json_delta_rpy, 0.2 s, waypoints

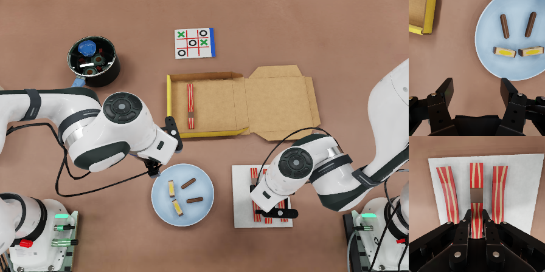R 81 -170 30, 0 0 -100, 3 100 0, 19. L 159 176 153, 0 0 -100, -95 -31 0, 65. Camera -108 16 1032, 36 1 -93, 0 -100 -1

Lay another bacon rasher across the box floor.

{"right": {"position": {"x": 1.9, "y": -1.5, "z": 20.1}, "rotation": {"roll": -0.1, "pitch": -0.3, "yaw": 0.0}, "grip": 0.00}, "left": {"position": {"x": 0.0, "y": 0.0, "z": 0.1}, "rotation": {"roll": 0.0, "pitch": 0.1, "yaw": 0.1}, "grip": 0.74}}
